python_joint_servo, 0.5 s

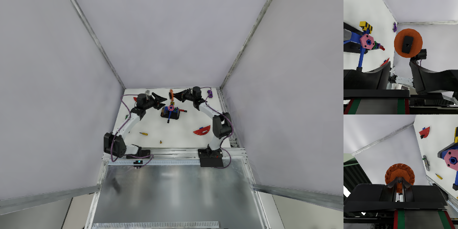R joints 19 102 72 16 -40 101, 422 -14 281, 49 85 -18, -39 3 -92, 12. L joints -18 79 60 -1 28 -75, 355 71 285, 64 -71 -29, 12 -28 95, 59. Camera -146 2 970, 49 1 -87, -1 -100 -2
right.servo_j([0.334, 1.778, 1.260, 0.274, -0.701, 1.771])
right.gripper.move(0.012)
left.servo_j([-0.319, 1.373, 1.039, -0.013, 0.493, -1.302])
left.gripper.move(0.059)

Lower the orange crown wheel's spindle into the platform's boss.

right.servo_j([0.328, 1.813, 1.276, 0.265, -0.731, 1.780])
right.gripper.move(0.000)
left.servo_j([-0.425, 1.339, 0.798, 0.457, 0.179, -1.386])
left.gripper.move(0.058)
